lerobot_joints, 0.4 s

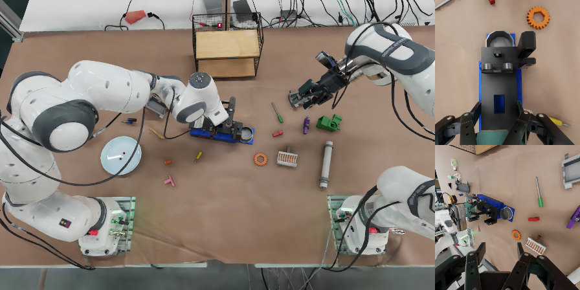R joints -47 -18 59 -139 59 108 -25, 383 -266 253, -20 60 -78, 1 -79 -61, 60. L joints -24 30 -25 -119 11 152 46, 383 52 66, -1 -14 -99, -98 18 -2, 64. Camera -57 34 1055, 33 2 -94, -1 -100 -2
{"right_j1.pos": -47.2, "right_j2.pos": -17.9, "right_j3.pos": 59.2, "right_j4.pos": -139.1, "right_j5.pos": 58.5, "right_j6.pos": 107.5, "right_j7.pos": -25.0, "right_grip.pos": 72, "left_j1.pos": -23.9, "left_j2.pos": 29.8, "left_j3.pos": -25.2, "left_j4.pos": -119.1, "left_j5.pos": 11.2, "left_j6.pos": 152.0, "left_j7.pos": 45.7, "left_grip.pos": 77}

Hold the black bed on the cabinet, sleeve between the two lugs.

{"right_j1.pos": -47.2, "right_j2.pos": -17.9, "right_j3.pos": 59.2, "right_j4.pos": -139.1, "right_j5.pos": 58.5, "right_j6.pos": 107.5, "right_j7.pos": -25.0, "right_grip.pos": 72, "left_j1.pos": -24.1, "left_j2.pos": 30.5, "left_j3.pos": -25.0, "left_j4.pos": -119.0, "left_j5.pos": 11.5, "left_j6.pos": 152.9, "left_j7.pos": 45.7, "left_grip.pos": 29}
